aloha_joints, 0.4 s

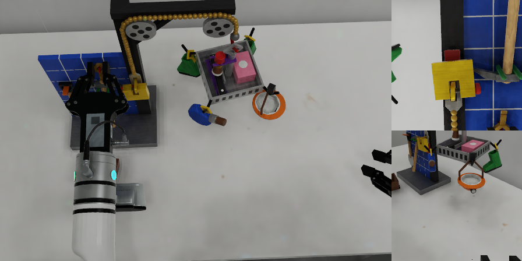R joints 46 61 -36 87 -96 -60 -6, 308 -242 141, 55 60 -58, 73 -68 0, 26. L joints -17 -117 -24 -52 92 73 -144, 459 180 214, 99 -2 12, 2 100 -1, 16. Camera 102 53 794, 39 -2 -92, -6 -100 0
[-0.292, -2.040, -0.413, -0.908, 1.608, 1.282, -2.521, 0.26, 0.810, 1.067, -0.631, 1.512, -1.683, -1.043, -0.106, 0.41]

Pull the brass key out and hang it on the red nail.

[-0.294, -2.043, -0.412, -0.900, 1.608, 1.283, -2.535, 0.47, 0.810, 1.067, -0.631, 1.512, -1.683, -1.043, -0.106, 0.42]
